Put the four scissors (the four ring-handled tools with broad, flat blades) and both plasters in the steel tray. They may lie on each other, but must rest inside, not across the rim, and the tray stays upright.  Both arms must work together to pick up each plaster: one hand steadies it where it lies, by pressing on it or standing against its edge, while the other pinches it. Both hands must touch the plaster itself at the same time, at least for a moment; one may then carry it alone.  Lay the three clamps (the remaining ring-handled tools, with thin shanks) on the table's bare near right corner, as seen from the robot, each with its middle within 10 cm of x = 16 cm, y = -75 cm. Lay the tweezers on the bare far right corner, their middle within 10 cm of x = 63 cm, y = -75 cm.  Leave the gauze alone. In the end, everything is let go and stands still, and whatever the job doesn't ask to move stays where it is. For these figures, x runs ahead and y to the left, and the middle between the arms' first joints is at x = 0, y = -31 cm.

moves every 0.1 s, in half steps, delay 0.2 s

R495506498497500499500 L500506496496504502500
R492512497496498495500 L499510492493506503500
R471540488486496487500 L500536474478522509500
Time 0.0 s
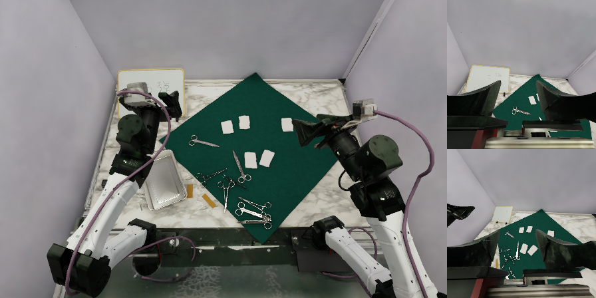C560 R561638354460494592588527540088 L458643382508488599597476490088

R453564481475492478500 L496556454465538515500
R430598473462490466500 L495580433447554525491
R428620474455494456500 L507598414438570533491
R431628475451500451500 L524608403431580543473
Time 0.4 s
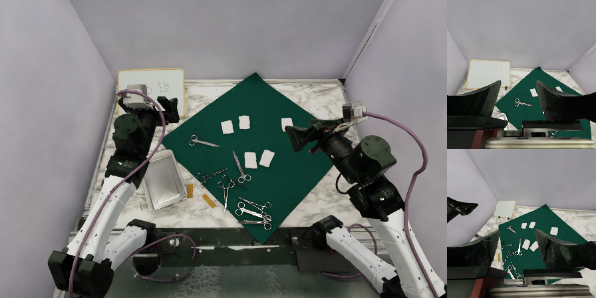C560 R554643351454503589586527544088 L456650379515500599597479486087

R434624474452504449500 L532618393429586548479
R441616473455508450500 L534628387430588554468
R440612471454510454500 L529634381431586558482
R437612470455510456500 L521626382440578558484
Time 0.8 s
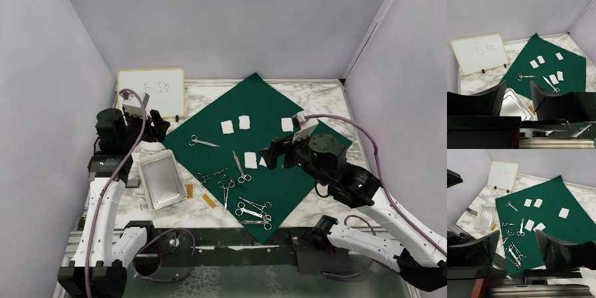C560 R539665346450538578587516547088 L455665369538536585592489463057

R435614469454510459500 L515612387450570556495
R436600469458510464500 L510586411469554544500
R439590470462510466500 L504566437482540534500
R457570475473510477500 L494562466492522521500
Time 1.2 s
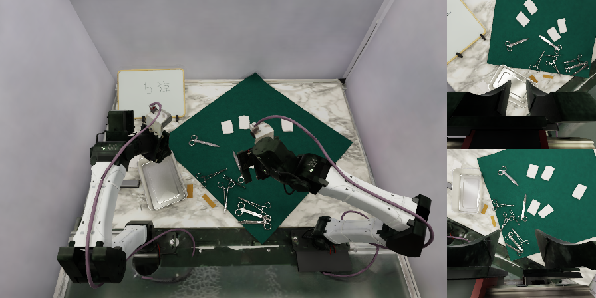C560 R526687341464569563589504545088 L458685355548570553577495436038

R472554481481510486500 L493568479495512513500
R490544487492508497500 L497556488499508507500
R494542492496506502500 L500534500506506504500
R495542493 L502508510512506502500
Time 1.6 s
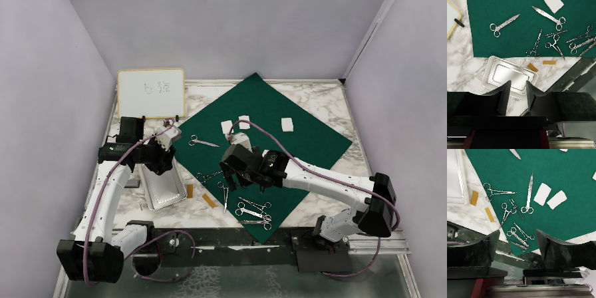C560 R519701338478582552590498543088 L458696348546579540570496428038

R494538496 L503496512512504502500
R488518498 L502492510509504501500
R487508499502500506500 L502492506507504501500
R488504498 L502494504506504499500
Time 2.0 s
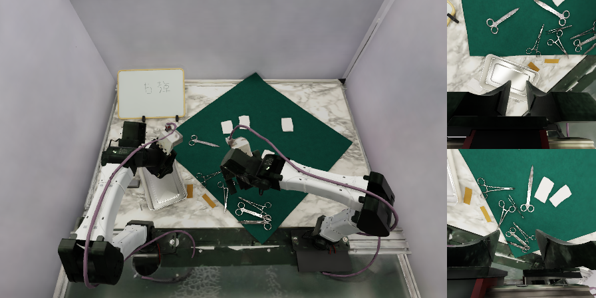C560 R520707337479583551591497541088 L458699348546579540569497428038

R492504497 L503494503504504500500
R494504496 L503494503
R496502495 L503496501
R496502495 L503496501
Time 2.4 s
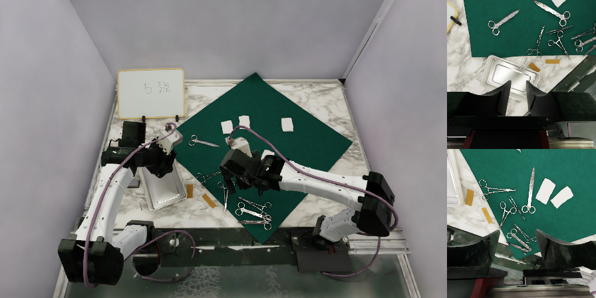C560 R519707337478583552591498541088 L458699348546579541569498427038

L501496502
L503496501
hold
hold
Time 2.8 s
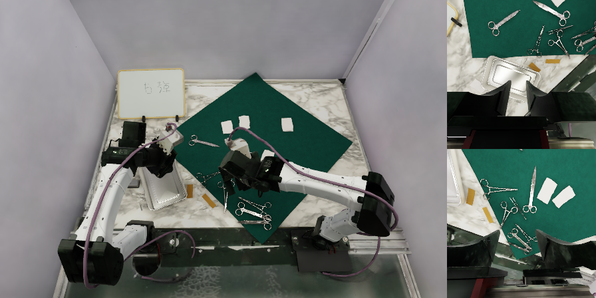C560 R519708337477583552591499541088 L458699348546579541568499427038

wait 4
R496504502499504498500
R492510501497508497500
R473534498487528495500
R454552498477544492500
R436566499468560492466
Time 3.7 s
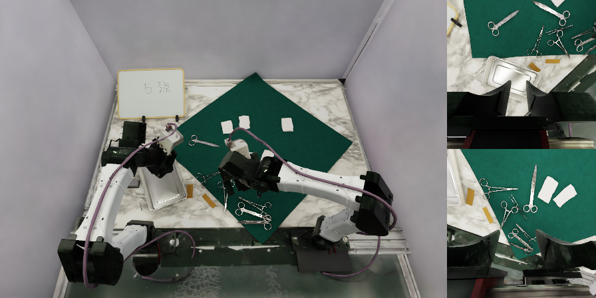C560 R518710336479584551592499539088 L458699348546579541568499426038

R433574496465570493466
R455576491468562496471
R472574486473550498495
R493560483483532501500
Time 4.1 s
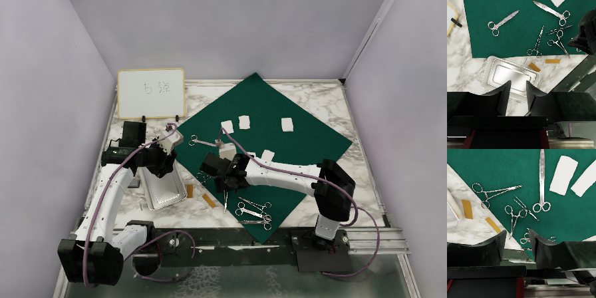C560 R508722337495590542599498516055 L458699348546579541568499426038

R496548491490520502500
R498538494493510503500
R500538496494506502500
R503534497494504501500
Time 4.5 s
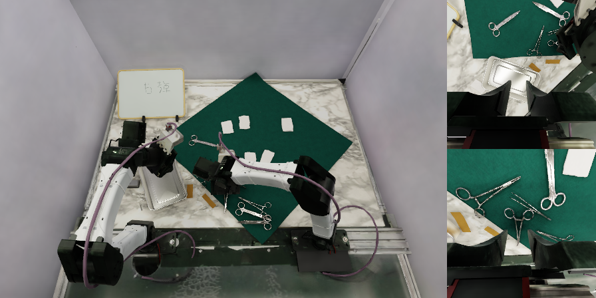C560 R505732336502593536600498500051 L458699349546578541568499426038

R503530497
R502522499
R504520498
R506518498
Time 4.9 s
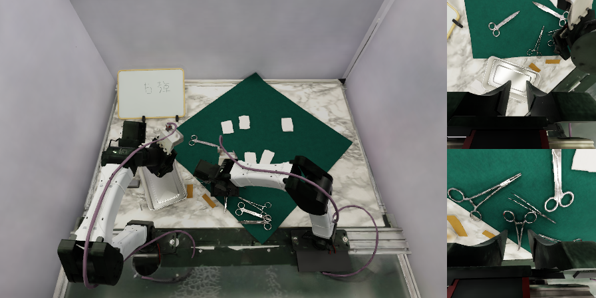C560 R505736336501593536600499498051 L458699349546578541568499426038

R507522497
R507522497
R507522497
R507522497
R507522497
R507522497
R507522497
R507522497
R507522497
R507522497
R507522497
R507522497
R507522497
R507522497
R507518497495502498460 L502502506501504502500
R507514497495502498460 L507506510499508503500
R507514497495500498460 L525516539495526509500
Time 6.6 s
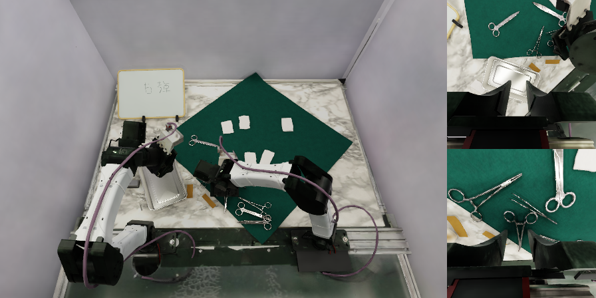C560 R505737336501593536600500498047 L458699349546578541568499426038

R505514496495502498485 L542530567492542512500
R505514496495502498486 L560544598491564519500
R505512496495502498486 L569554614491576524500
R505502496495502498490 L571556620497586528506
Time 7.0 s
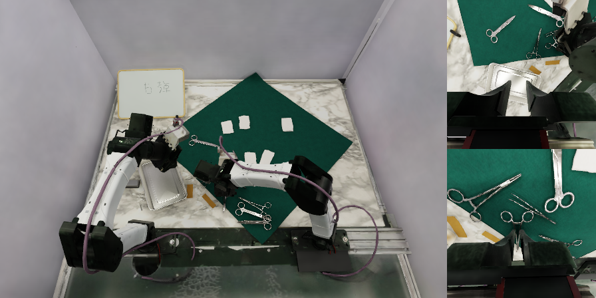C560 R505737336501593536600499498015 L463700355548581533559498419038

R505490496495502498490 L573550614499590529506
R505446496 L566554604500592530508
R505402496 L558560595498592536500
R519376498 L539564575498582536500
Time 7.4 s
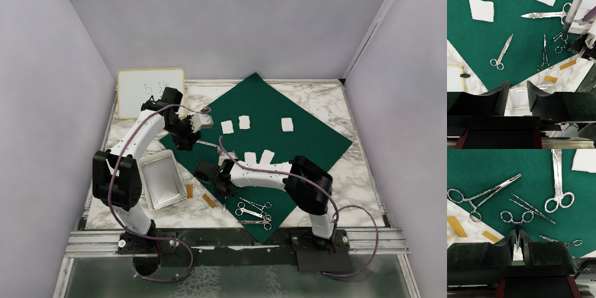C560 R505736336501593536600499498015 L479709379548587509518500402044

R532362499 L524566555496572537500
R590394496 L498574516493552529500
R633426495497498497490 L481576495491534525500
R673460498496496495490 L471576478491520519500
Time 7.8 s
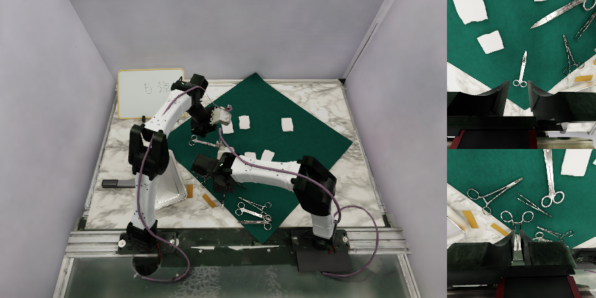C560 R505725336501594535600500498015 L489716394540591499486505401047

R689482499496494495490 L471574478492512517500
R679490502497490499490 L473570479490508513500
R669492504501488502490 L478558485494506511500
R664492506502484504490 L480544489496506511500
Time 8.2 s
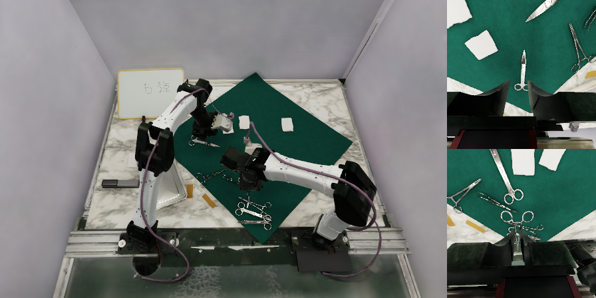C560 R531720335504594533600498494015 L488724393535593494476502403047

R664494506501482502490 L479538487494504511500
R665496503501480502490 L478534483492504512500
R664498502500478500490 L477532482491504510500
R662502498499474498490 L479532481491504510500
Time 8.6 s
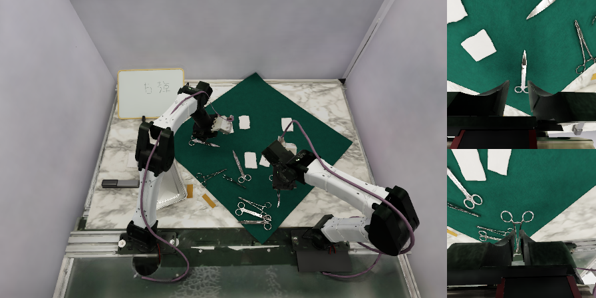C560 R558720336503594533600499491015 L489726394535593494475504403047

R662502498499472498490 L479532481491504510500
R658506498499468498490 L480528483491502510500
R657506500500464500490 L484520487493502509500
R632520504503462501490 L488510492496500506500
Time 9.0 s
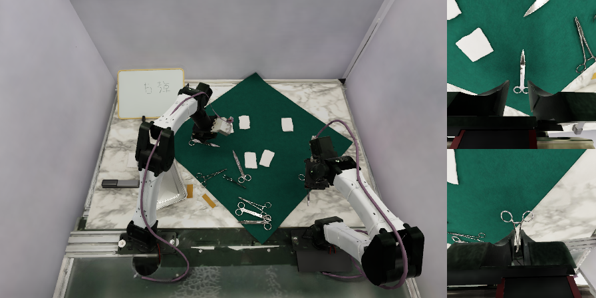C560 R586721337505594533599500486015 L488728393534594493474502403047

R611532509505460502490 L493502494
R566538517507462501490 L496498495
R535542520511466500490 L498496496
R511536519511472500490 L501494497
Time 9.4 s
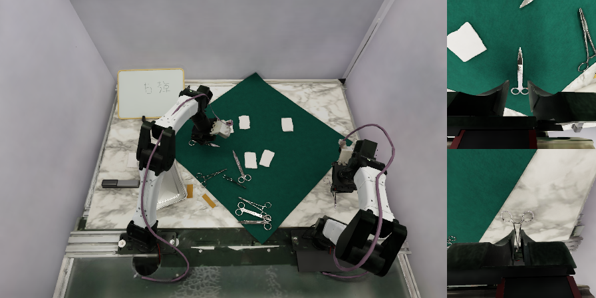C560 R609726334504596529599500488015 L486731392531595491474500404047

R503528516511480500490 L501494497
R501518517509486501490 L502494499
R503514516509490501490 L502494499
R499512513508492503490 L503494501
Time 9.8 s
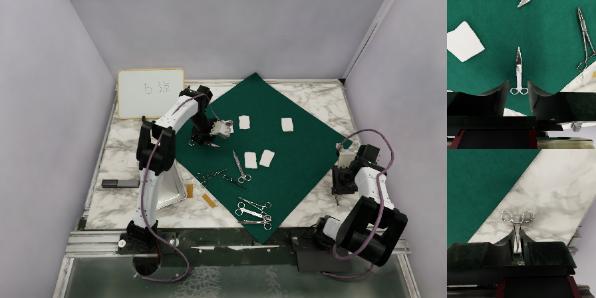C560 R611732335501595530600500499015 L486731392530595491474499404047

R498512512508492503490 L503494501
R498506510506494504490 L501494502
R499502509505494502490 L501494502
R499498507505494502490 L501494502
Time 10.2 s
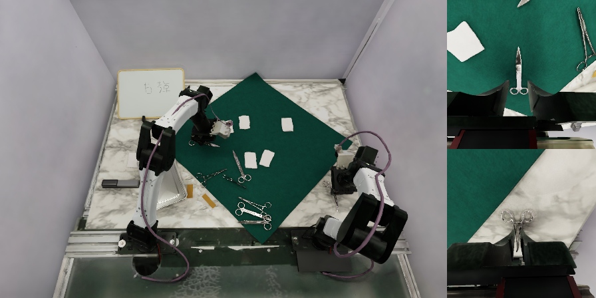C560 R611735336500595531600500500015 L486731392530595490474499404047

R498496505505494502490 L503494501
R497498503503494503490 L503494501
R497496503503494503490 L501496502
R497496503503496503490 L501496502
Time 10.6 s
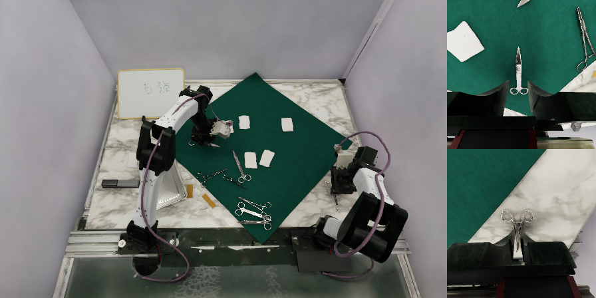C560 R612735336501595532600499500015 L486731392530595490474499404047

R497496503 L501496502
R499496503 L503496501
R499496503 L503496501
L503496501
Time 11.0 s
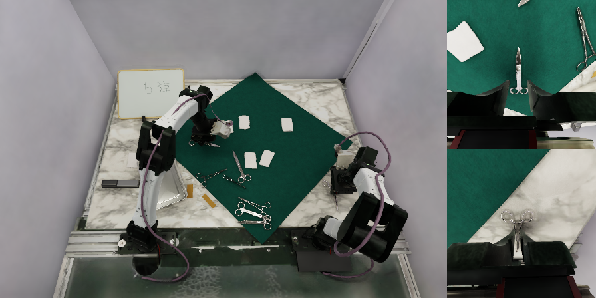C560 R611735337499594533600500502015 L486731392530595490474499404047

L501496502
L501496502
L501496502
L503496501
L503496501
R501500502 L501496502
R500506500 L500496500
R500506500500500500519 L500506500501502497500
R502508499500500500519 L500514500
R502508499500500500518 L500526500
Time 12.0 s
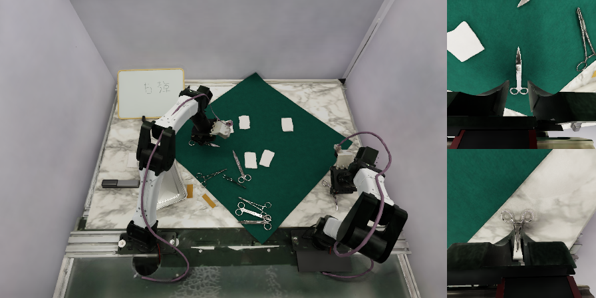C560 R611735337498594534600501503015 L486731392530595490474499404047

R500508500 L502534499
R500496500 L504534500
R500484500 L505532502
R500440500 L505530502
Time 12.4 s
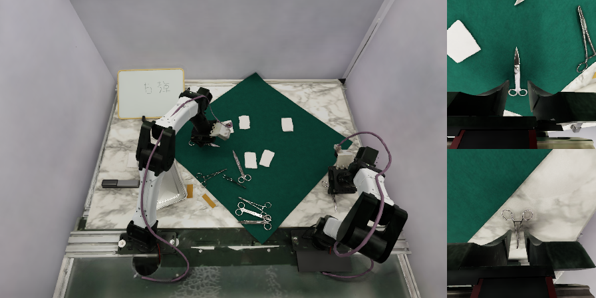C560 R611735337498594534600501503032 L486733391530595490474498404047

R500396500 L503528503
R502376504 L503528501
R498382494 L503528501
R488434477490500507500 L504526498
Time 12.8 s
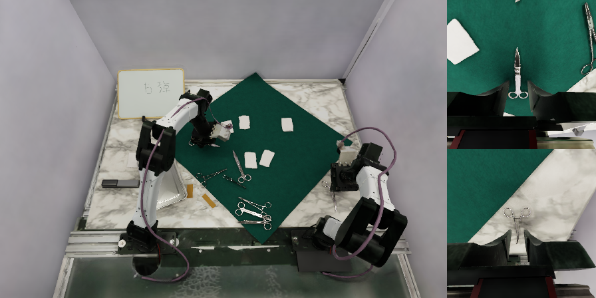C560 R613723340501593538600498503032 L486735391530595491474499404047

R483474470486500508500 L503524497
R486496473488500507500 L503524497
R490500482491500504500 L502522495
R496496491 L503520497
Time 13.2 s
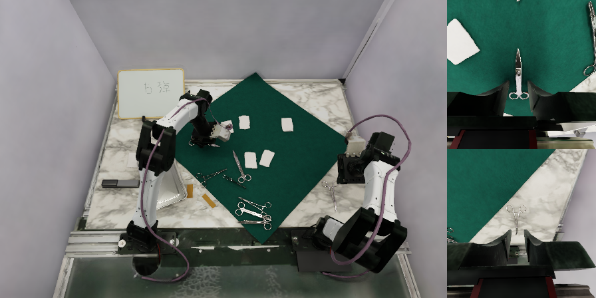C560 R612715338499593536600500502032 L486736392531595492474500404047

R498496494 L503520497
R501496497 L501520497
R503496501 L501520497
R503496503 L500520496
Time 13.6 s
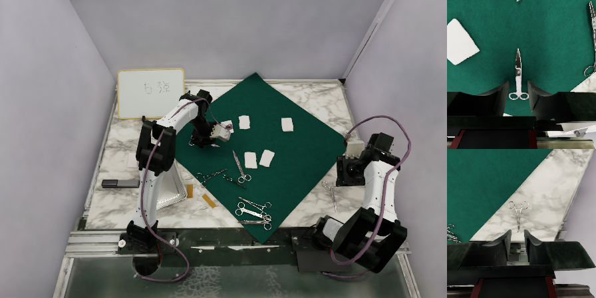C560 R611715337498594534600501502032 L486736392531595492474500404047

L502520495
L500518496
L501518497
L500518496
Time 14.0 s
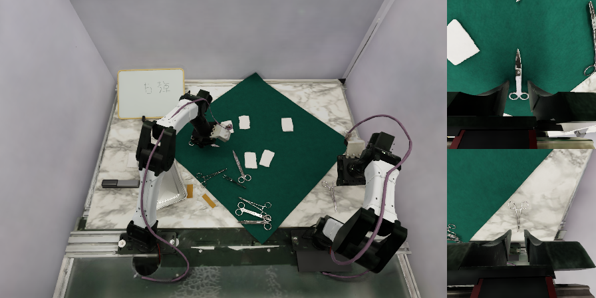C560 R611714337499594534600501502032 L486736392531595492473500404047

L501518497
L501518497
L500518496
L500518496
L500518496
R492502501502498499500 L500516496496500502460
R483502501503496501500 L500514496496500502460
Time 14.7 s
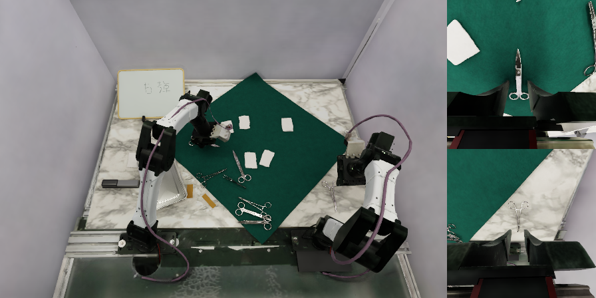C560 R611714337498594534600501502032 L486736392531595492473500404047

R446504506509484501500 L500514500498500501464
R406506510514474503500 L496514502499500503488
R360512512521462504500 L496502502499500503488
R340518512525460507500 L498492501499500503488
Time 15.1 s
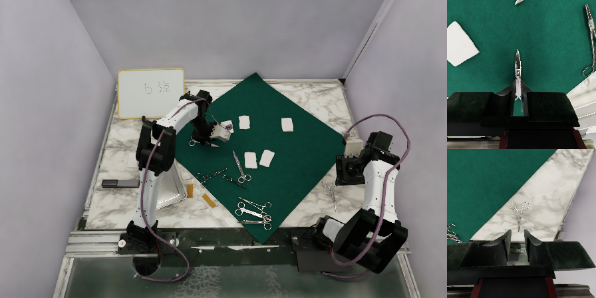C560 R608714338497594535600500507032 L486736391532594491473500404012

R333522517526462510506 L496442502
R333522522525466513506 L496390502
R335520527526470515509 L492336497499490503490
R333518532527470517505 L488298488501480502490
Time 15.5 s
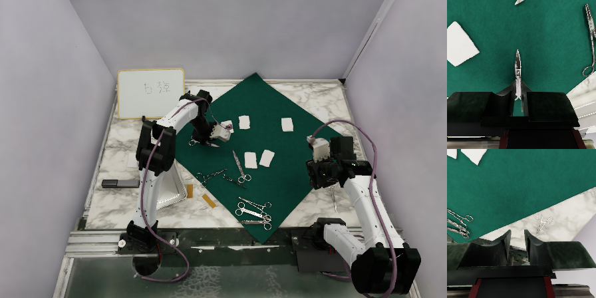C560 R583715338484589542593499537036 L486735391532594490473499404012

R335516536528472520506 L465328454497450503490
R332516539527470523500 L445368421491422504490
R331514542528468525500 L427410401489396505490
R325510543530466529500 L420426415499378503490
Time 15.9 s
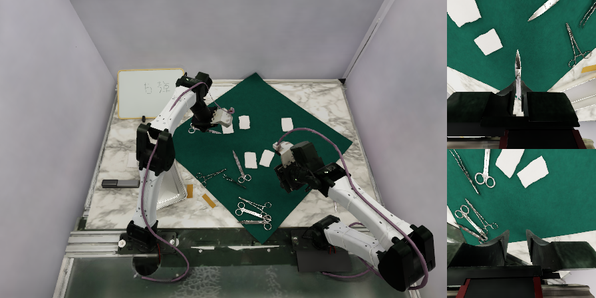C560 R558718339468584543580500560043 L487715393533594495481502402012

R322504542529464531500 L418438441511366504490
R317496541528460536500 L418450455516358506490
R335496540527464536500 L416456462516356506490
R347492539525466537500 L416460462517354508490
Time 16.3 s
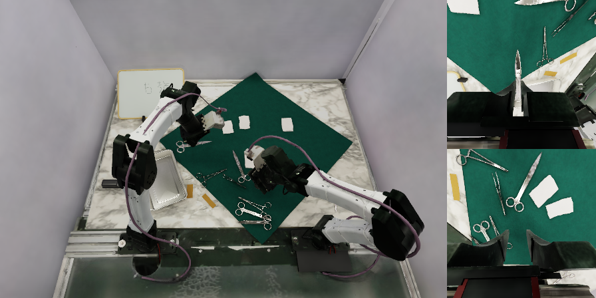C560 R535724342454579540566500576044 L477710374531595501529492405012

R387502531523476534500 L413460459517354508490
R418514522518482527500 L409462456517352508490
R446514517516488522500 L410476452517354508490
R466522506512492517500 L406490449517354508490
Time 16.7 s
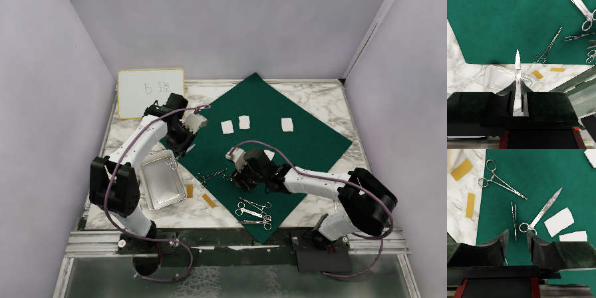C560 R518730346443573538555501583044 L466709363520596517579495438012

R480524498507492512500 L416522457517374508490
R484522494507494510500 L428546470517392508490
R484516494507494510500 L448560496517422508490
R486512493507494510500 L464560518518446507490
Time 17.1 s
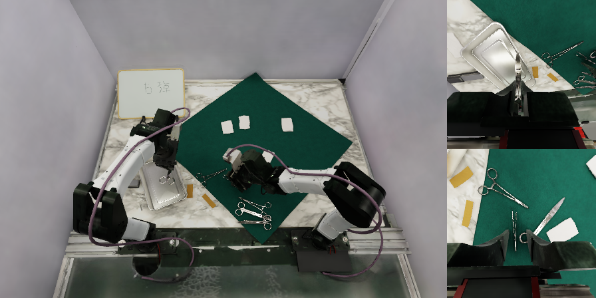C560 R514734348439569539554500584044 L455713351504597524600497492012

R488512492504494509500 L476542536523466508490
R492514491503494507500 L480532544523476508490
R494514487502494504500 L481520543521480508490
R498514486 L480514539519484509490
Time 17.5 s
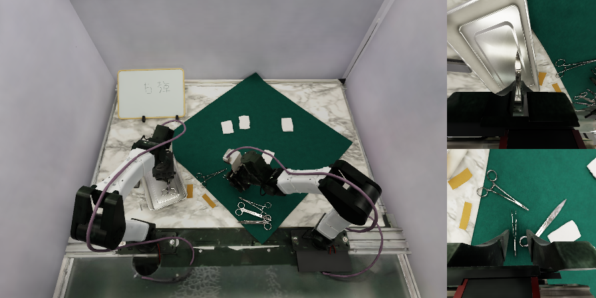C560 R513735349437566540553500584044 L452725347499597523599499513012

R500514485 L480506535517484510490
R502514484 L479502533517486508490
R502514484 L478500531515486509490
R502514484 L480498528515486509490
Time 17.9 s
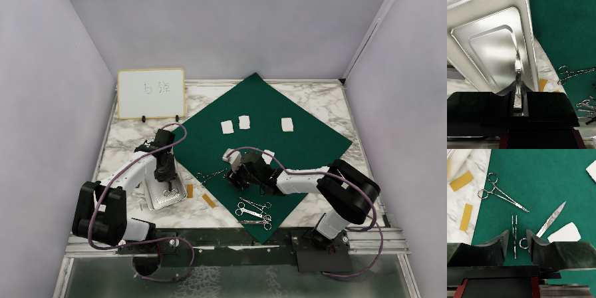C560 R512735349436565541553500585044 L452730348498597525599498514012

R502514484 L479494527513486510490
R502514484 L479488527513486510490
R504514485 L479484527513486510490
R505514487495498498500 L478484525511486511490
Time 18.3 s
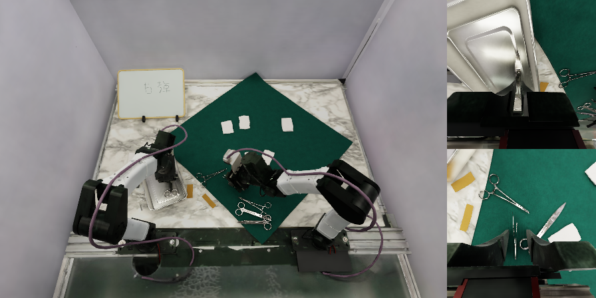C560 R512735349434563541553499585044 L452733349499596526599497514012

R508514488494498496500 L477484523511486511490
R509514490494500496500 L478484520510488509490
R509514490494500496500 L485484520509490507490
R509514492494500496500 L490484517509494505490
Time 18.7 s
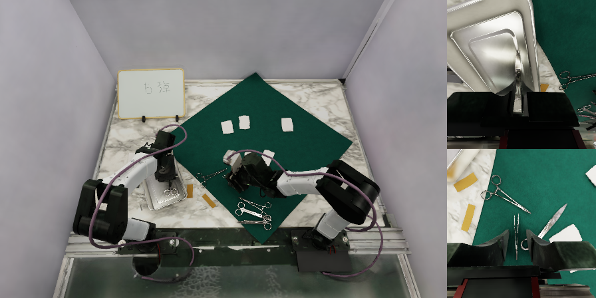C560 R511735349433562541552499586044 L451733350496596528599499517012

R509514492494500496500 L497486514507498501490
R509514492494500496500 L501486513
R509514492496500495500 L505486511
R509512492496500495500 L504490509
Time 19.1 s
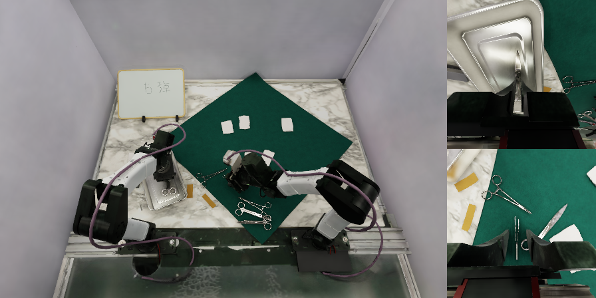C560 R511735348433562540551500586044 L449732351492595529598502521012

R510512493496502495500 L503496503
R508512494496502495500
R508512494495502493500 L501502497
R510512493495500493500 L501502497
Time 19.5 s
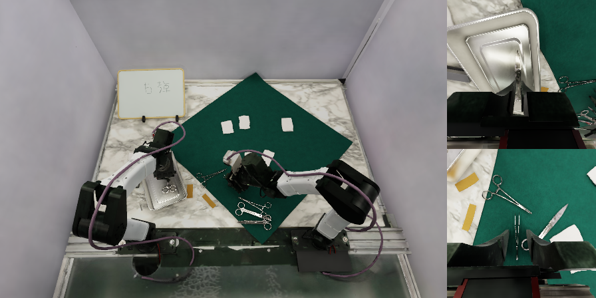C560 R511735348433562540551500586044 L449730352493595532598501521012

R508512494496500495500 L501502497
R507510495 L503502497
R507510495496502495500 L503502497
R507510495496502495500 L503502497
R507510495496502495500 L503502497
R507510495 L503502497
R507510495 L501502497
R507510495 L501502497
R507510495
R507510495
R507510495
R512498493496500495478 L499490498
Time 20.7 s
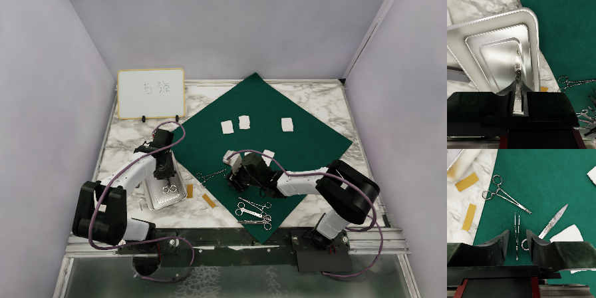C560 R511735348433562540551500586044 L450730352493595531598500521012

R518486490496500495478 L499480498
R539434479496502495460 L499442498
R556382467497502497475 L500404500
R567334465500504500485 L515396489501492502490
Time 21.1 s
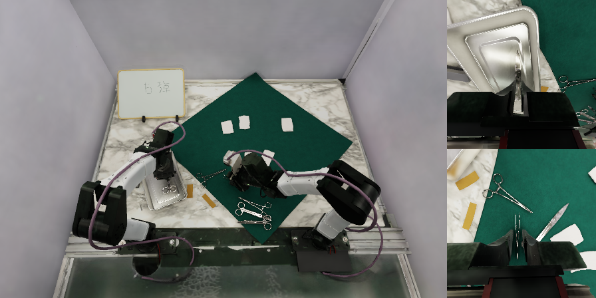C560 R512735347434564539550500586019 L450730352493595531598500521012

R556288483511504511494 L529410470498484501490
R531312502515504515494 L565456429490462502490
R515350515515504515493 L596490398486444504490
R505406522514504512493 L601516396489432505490
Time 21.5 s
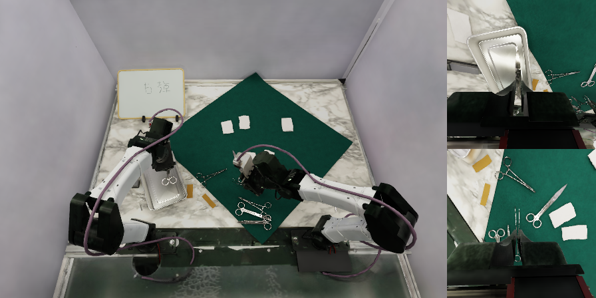C560 R524716337437570533549503587007 L455714352495594535597497524012

R496434526513504510493 L588530410494424507490
R483426536520504517493 L545552448499430509490
R471416545525504522493 L514570477502444510490
R465412550528504525493 L491572495504462509490
